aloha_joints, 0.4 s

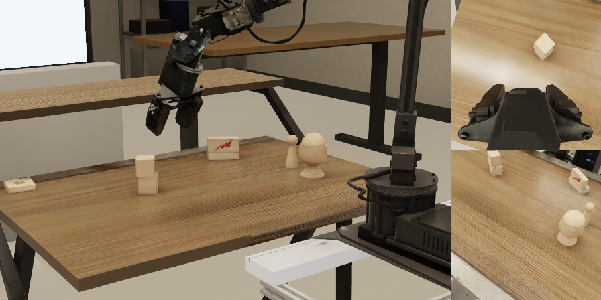R joints 41 -3 23 -12 46 32, 277 197 138, 41 12 -90, 26 -96 -1, 50. Camera -623 732 366, 79 -56 -25, -58 -82 -1
[0.712, -0.049, 0.404, -0.217, 0.806, 0.556, 1.00]

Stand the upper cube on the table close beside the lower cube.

[0.577, 0.119, 0.189, -0.036, 0.944, 0.091, 1.00]
